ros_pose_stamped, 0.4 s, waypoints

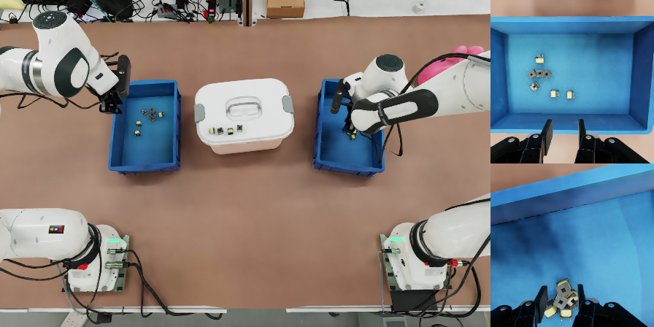R 428 -357 54, 0 0 -100, 94 -34 0, 39. L 418 439 212, -1 0 -100, -100 -6 1, 34. Camera -87 23 1040, 35 0 -94, 0 -100 -1
right_pose: {position: {x: 0.4279, y: -0.3569, z: 0.0543}, orientation: {x: 0.818, y: 0.575, z: 0.000, w: 0.001}}
right_gripper: {position: 0.0386}
left_pose: {position: {x: 0.4180, y: 0.4392, z: 0.2119}, orientation: {x: 0.727, y: -0.687, z: -0.002, w: 0.004}}
left_gripper: {position: 0.0336}

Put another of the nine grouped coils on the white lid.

right_pose: {position: {x: 0.4308, y: -0.3574, z: 0.0469}, orientation: {x: 0.820, y: 0.572, z: -0.001, w: 0.001}}
right_gripper: {position: 0.0382}
left_pose: {position: {x: 0.4177, y: 0.4394, z: 0.2123}, orientation: {x: 0.727, y: -0.687, z: -0.001, w: 0.004}}
left_gripper: {position: 0.0335}
